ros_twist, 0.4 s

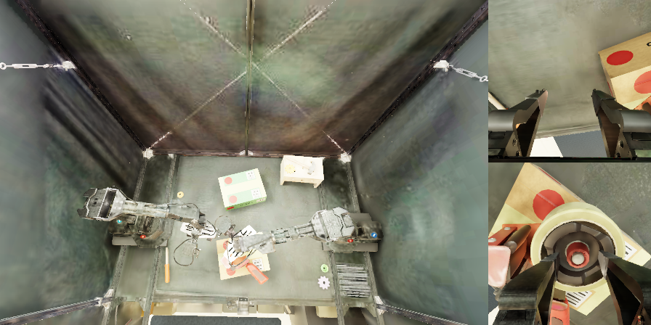R -85 26 153, 9 10 -99, 76 -66 0, 41. L -55 191 123, -25 1 -97, -19 -98 3, 52. Camera -175 8 1137, 44 0 -90, 2 -100 1

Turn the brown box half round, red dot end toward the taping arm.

right_twist: {linear: {x: -0.003, y: 0.001, z: 0.017}, angular: {x: 0.01, y: 0.00, z: 0.00}}
right_gripper: {position: 0.041}
left_twist: {linear: {x: 0.001, y: 0.000, z: 0.015}, angular: {x: 0.00, y: 0.00, z: 0.00}}
left_gripper: {position: 0.054}
